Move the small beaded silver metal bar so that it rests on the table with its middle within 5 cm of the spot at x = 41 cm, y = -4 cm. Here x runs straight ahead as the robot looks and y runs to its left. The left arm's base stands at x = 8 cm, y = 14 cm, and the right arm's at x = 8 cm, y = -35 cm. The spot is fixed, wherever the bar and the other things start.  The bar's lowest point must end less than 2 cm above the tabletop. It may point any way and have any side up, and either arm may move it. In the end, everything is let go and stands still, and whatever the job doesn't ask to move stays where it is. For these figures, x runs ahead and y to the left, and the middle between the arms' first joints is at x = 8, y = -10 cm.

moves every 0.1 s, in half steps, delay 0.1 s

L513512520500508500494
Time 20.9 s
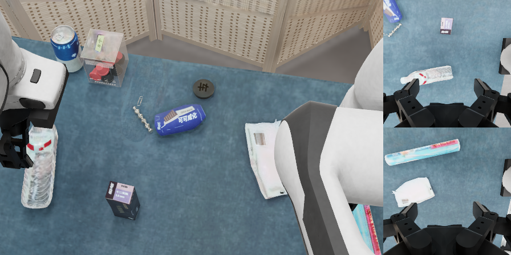C563 R556681323500600500487500401085e542597205 L436682340501600497486497401085e418596225

L526524539500514500494
L539540559500522500490
L549552574498526500494
L552558579496528501500
L553562583496530501495
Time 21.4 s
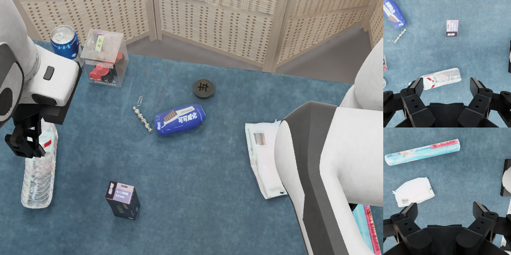C563 R556681323500600500487500401085e542597205 L441686347501600499476500403073e419593233

L553562583496530501495
L552560581496530501500
L552562581498530500494
L552564581498530500494
L550564580498530500500
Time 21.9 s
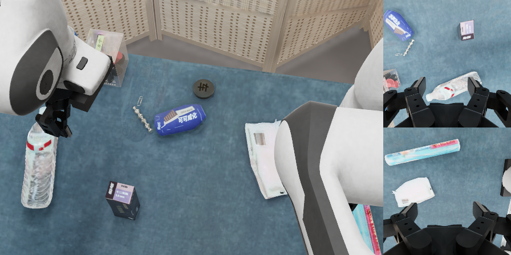C563 R556681323500600500487500401085e542597205 L449696360500600499460500408062e422589252

L548568578498530500494
L548572578498530500494
L548572576498530500500
L548576576498530502494
L545578574498530502494
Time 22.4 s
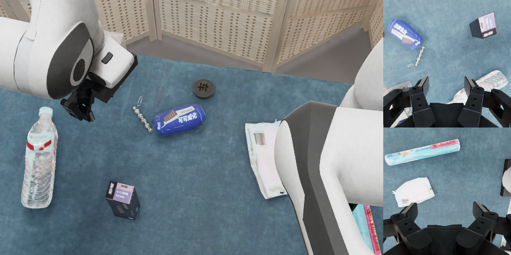C563 R556681323500600500487500401085e542597205 L457707372501600499445500417054e427590270

L543580572498530502500
L541584571500530502494
L539588569500532502494
L536590565500530502500
L533596558500532502500
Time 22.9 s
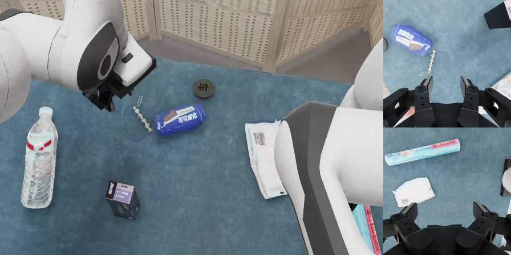C563 R556681323500600500487500401085e542597205 L464720382501600499432500427044e432594287

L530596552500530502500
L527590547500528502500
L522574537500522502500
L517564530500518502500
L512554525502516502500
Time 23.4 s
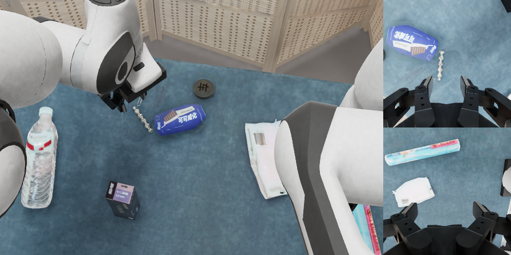C563 R556681323500600500487500401085e542597205 L468733388500600499423500437044e435600299

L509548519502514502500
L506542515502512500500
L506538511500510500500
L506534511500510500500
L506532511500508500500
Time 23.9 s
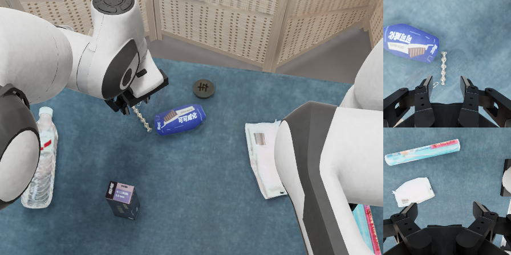C563 R556681323500600500487500401085e542597205 L469739389500600499419500441044e437604304

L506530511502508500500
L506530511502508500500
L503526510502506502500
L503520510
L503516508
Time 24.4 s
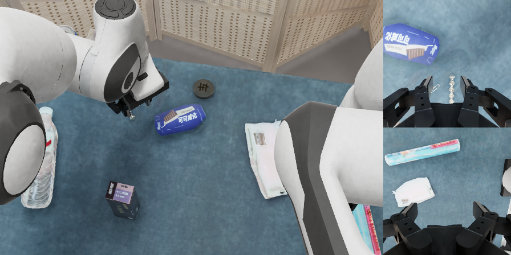C563 R556681323500600500487500401085e542597205 L469742390500600499418500443044e437605306

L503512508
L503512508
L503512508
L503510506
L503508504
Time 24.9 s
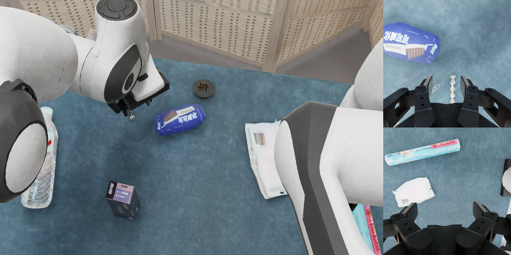C563 R556681323500600500487500401085e542597205 L469743391500600500417500444044e438606307

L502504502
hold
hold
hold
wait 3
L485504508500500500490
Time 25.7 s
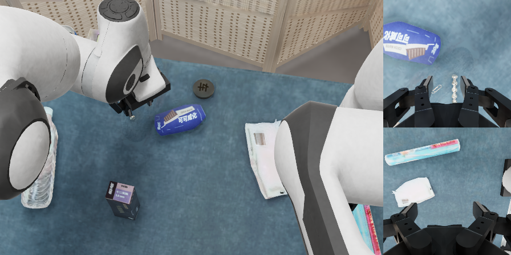C563 R556681323500600500487500401085e542597205 L470744391500600500417500444044e438607308

L470508519500500500490
L456516529500500500494
L448524534
L458524530
L467528525
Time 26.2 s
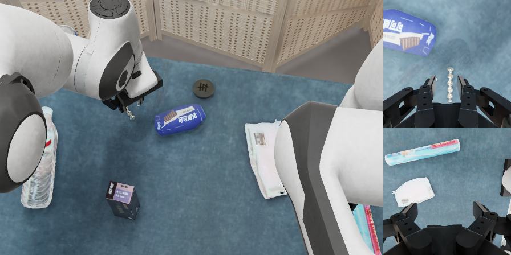C563 R556681323500600500487500401085e542597205 L463746395499600500418500443034e436608309

L479530519
L488532514
L491532509
L493530509
L493524507
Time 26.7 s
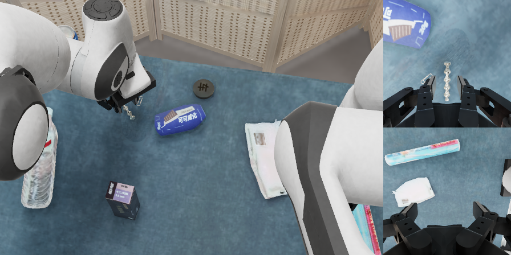C563 R556681323500600500487500401085e542597205 L462751396500600500418500443034e436611313

L493522507
L493520507
L491522507
L491518507
L491514507
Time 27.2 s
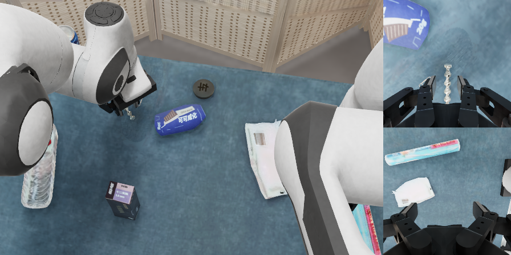C563 R556681323500600500487500401085e542597205 L462754396500600500418500443034e436612315

L491510507
L491506507
L493504507
L497502505
L500502502500502500466
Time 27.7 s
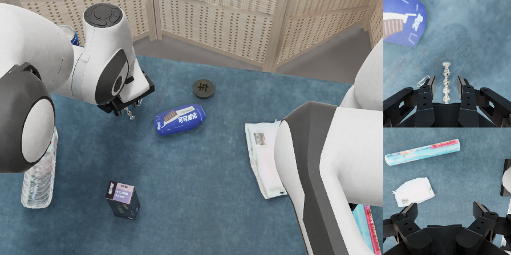C563 R556681323500600500487500401085e542597205 L460755397499600500417500444034e436613316

L502502500500500498466
L504502497500500498469
L504502497498500498479
L504500497498498500488
L504500497498498500490
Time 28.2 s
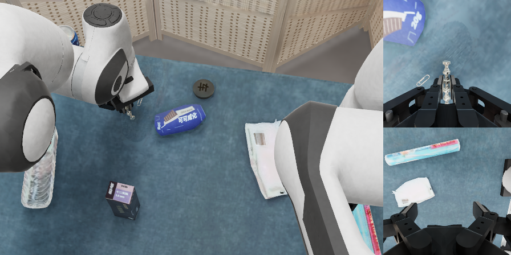C563 R556681323500600500487500401085e542597205 L460755397500600500417500445011e436614316

L504500497498498500490
L502500498498498500490
L504500497
L502500498
L501500496
L501500496
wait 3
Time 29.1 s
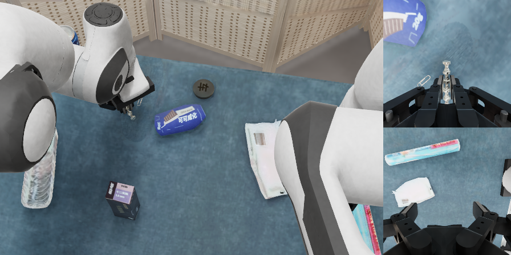C563 R556681323500600500487500401085e542597205 L461755397500600500417500445011e436614316

hold
hold
L500476498
L500452498
L517412479500486500490
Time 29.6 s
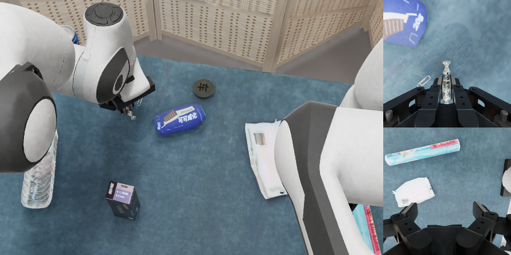C563 R556681323500600500487500401085e542597205 L461755397499600499417499444011e437612314

L535376461502472500490
L552386440504468499490
L559410421504468499490
L557444407502470500490
L537470420502478500490
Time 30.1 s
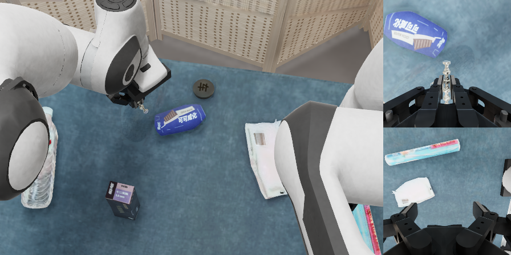C563 R556681323500600500487500401085e542597205 L472740390500600499428499430011e438605306

L533482422502478500490
L535486424502476500490
L543486423504472499490
L537484436506478499490
L538484432508478499490
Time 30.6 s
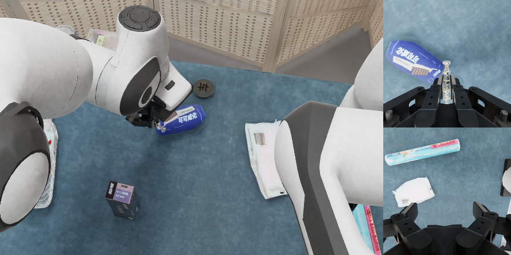C563 R556681323500600500487500401085e542597205 L480740378499600497439497421011e441602299

L536484426508476497490
L536484416508474497490
L528484429506478497490
L521482422506478497490
L516482417506476497490
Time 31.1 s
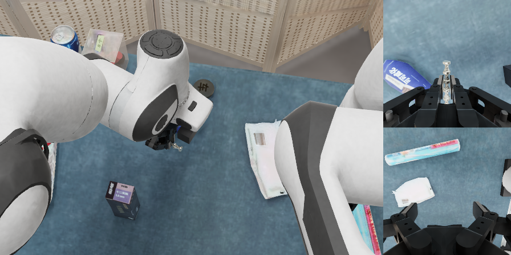C563 R556681323500600500487500401085e542597205 L488740365498600497452496412011e443599293

L514484405508474497490
L508484418508480497490
L499488413508478497490
L489490411508476497490
L482496404508474497490
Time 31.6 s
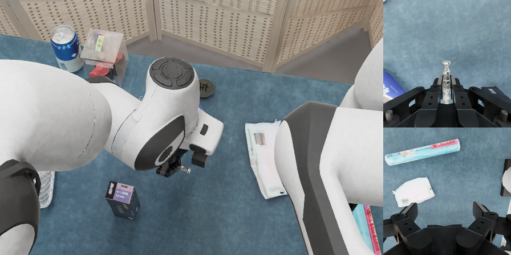C563 R556681323500600500487500401085e542597205 L491740352498600497465496406011e442596287

L482494420507480495490
L482514430507480495490
L483528442507478495490
L486540449506478497490
L489544455506482497490
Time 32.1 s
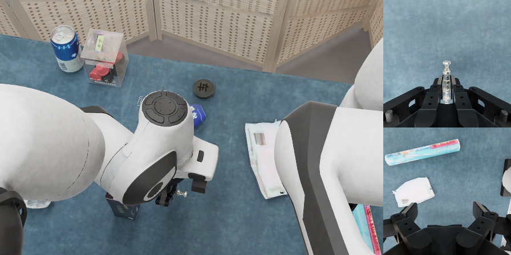C563 R556681323500600500487500401085e542597205 L488744338499600498481497402011e442594283

L495538466506486497490
L497536480506494497490
L499532490506498497490
L499528496506502497490
L500524498506502497490
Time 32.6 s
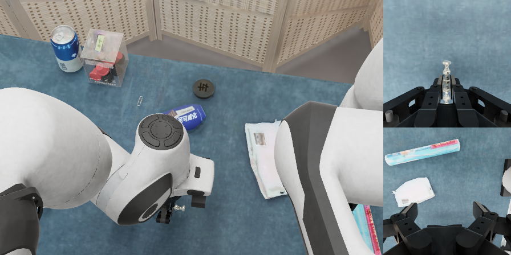C563 R556681323500600500487500401085e542597205 L488750333499600497489497401011e444596285

L500522498506504497490
L500522500506504499490
L500520500506504499490
L500516502506504499490
L502510502506504497490
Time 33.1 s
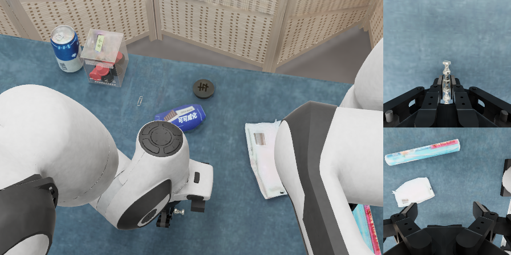C563 R556681323500600500487500401085e542597205 L487754333499600497489497401011e446598288

L503506504506504497490
L503502506506504497490
L503500506506504497490
L503500506506504497490
L503500506506504497490
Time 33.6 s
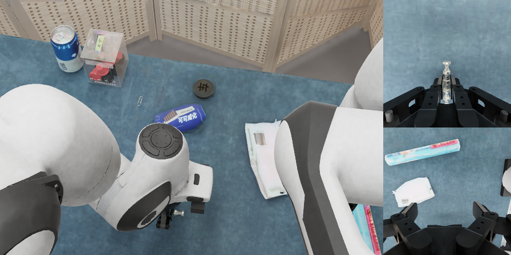C563 R556681323500600500487500401085e542597205 L487755333499600498489498401011e447598289

hold
hold
L496500499
L495498497
L495498497
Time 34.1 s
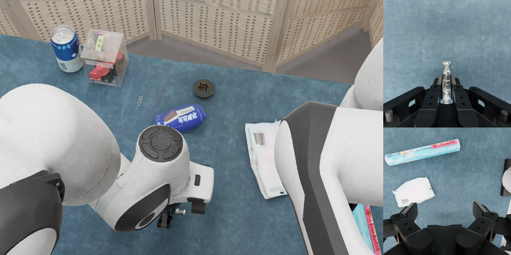C563 R556681323500600500487500401085e542597205 L488755333500600500487500401011e447598289

L495498497
L495498497500500500532
L495498497500500500532
L495496497500500500531
L496496499500500500522
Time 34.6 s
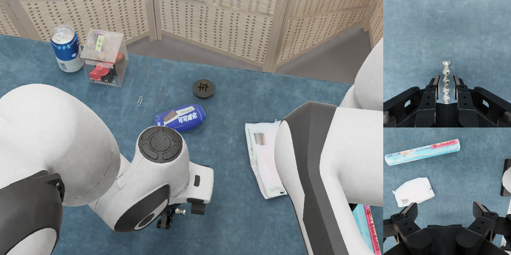C563 R556681323500600500487500401085e542597205 L488755333500600500487500401030e447598289

L498470500500500500533
L498446502500500500524
L498400500500500500537
L495362497498500500528
L495344493498500500521
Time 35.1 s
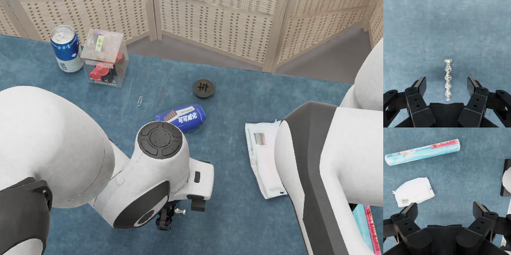C563 R556681323500600500487500401085e542597205 L488748335499600501488501401073e442595283

L494338489498502498512
L491382483
L491428479
L493470477496504499500
L495492479494502499500
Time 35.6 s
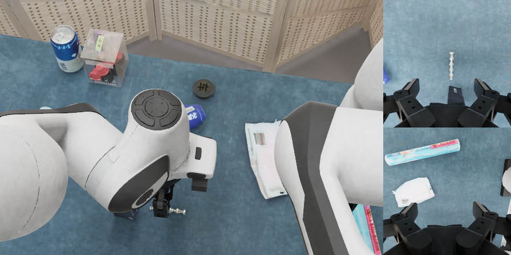C563 R556681323500600500487500401085e542597205 L488728336500600503488503401085e431589267

L499500482492502499500
L500498488494502499500
L501494496
L502494500
L502494502
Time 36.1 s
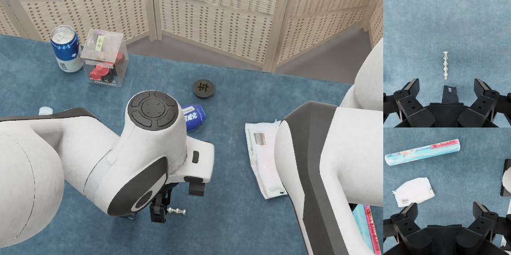C563 R556681323500600500487500401085e542597205 L487728333500600500487500401085e431589265

L503494504
L503496504
hold
hold
hold
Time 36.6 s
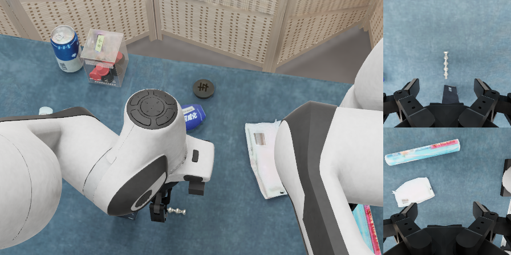C563 R556681323500600500487500401085e542597205 L487727333500600500487500401085e430589265

hold
hold
hold
hold
hold
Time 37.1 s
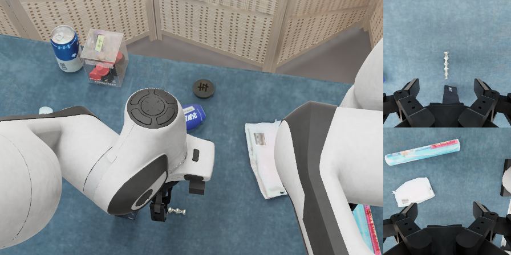C563 R556681323500600500487500401085e542597205 L487727333500600500487500401085e430589265

hold
hold
hold
hold
hold
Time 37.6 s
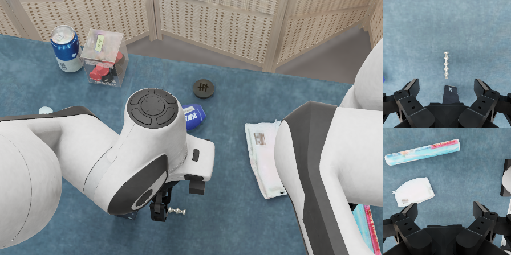C563 R556681323500600500487500401085e542597205 L487727333500600500487500401085e430589265

done
